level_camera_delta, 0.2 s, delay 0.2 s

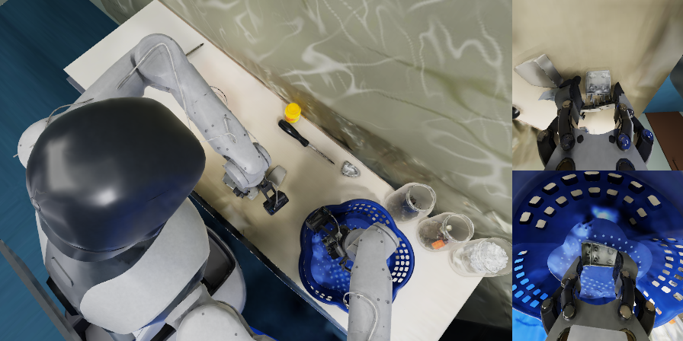R 233 1105 111, -14 98 15, 73 0 68, 57. L -21 1123 276, 0 100 0, -75 0 -67, 53. Camera 1137, 0 96 28, 100 0 0

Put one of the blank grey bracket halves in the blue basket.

R501499501500500500465 L500499500500499500497
